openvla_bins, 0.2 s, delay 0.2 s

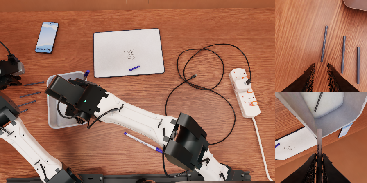R -187 -21 800, -23 -31 92, -92 -24 -31, 8. L -469 -41 936, 41 21 89, 30 89 -35, 19. Camera 905, 0 -35 -93

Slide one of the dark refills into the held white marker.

128 128 128 128 128 128 0 133 131 133 127 130 129 50
